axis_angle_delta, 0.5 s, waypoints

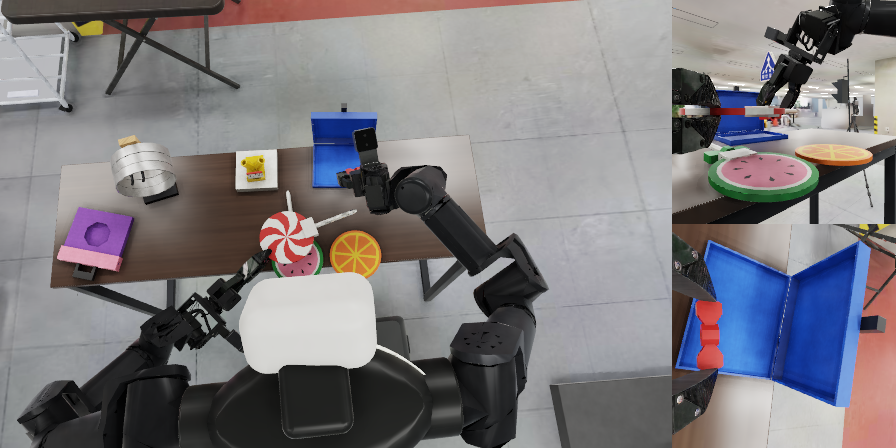R 545 -131 80, 56 8 -82, 13 -99 -1, 68. L 346 115 95, 64 -77 0, 0 0 -100, 7. Camera 38 -32 1269, 30 -2 -95, -11 -99 -1

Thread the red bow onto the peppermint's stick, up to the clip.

right position: -0.7 0.0 5.8; rotation: 0.00 -0.01 1.00 22.5; gripper: 2.7
left position: 0.0 0.0 0.0; rotation: 0.42 0.67 -0.61 0.1; gripper: 0.0
